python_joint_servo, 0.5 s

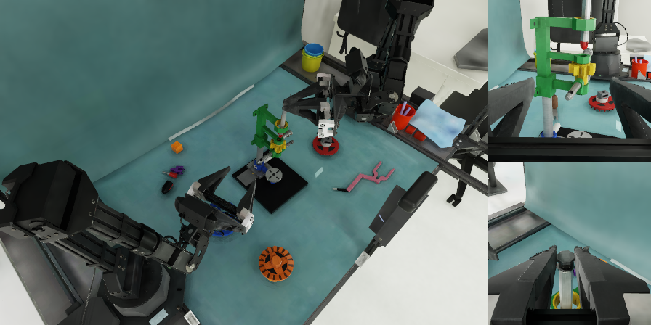R joints 27 7 9 -87 75 103, -17 9 326, 76 64 -11, 65 -76 4, 13. L joints -40 -14 77 -53 -84 22, -29 174 218, 24 -96 17, -97 -24 0, 62. Camera -332 450 824, 43 -42 -80, -69 -72 0
right.servo_j([0.470, 0.129, 0.163, -1.523, 1.315, 1.805])
right.gripper.move(0.013)
left.servo_j([-0.696, -0.244, 1.341, -0.932, -1.463, 0.384])
left.gripper.move(0.062)

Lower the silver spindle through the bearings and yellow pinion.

right.servo_j([0.462, 0.151, 0.151, -1.508, 1.339, 1.832])
right.gripper.move(0.000)
left.gripper.move(0.063)
